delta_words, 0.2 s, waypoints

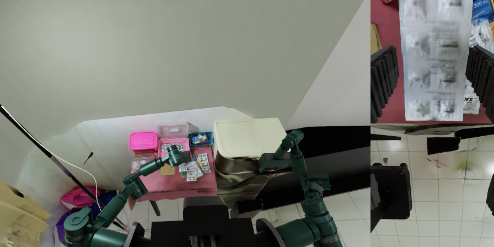R 471 1078 520, 0 100 2, 100 0 5, 80. L -41 1138 602, 14 96 24, 99 -16 5, 52. Camera 1221, -1 77 63, 100 2 0

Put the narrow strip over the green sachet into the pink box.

R right 0 tipaway 0 L left 11 up 35 away 30 tipaway 2 cw 9 tipleft 2 close 3
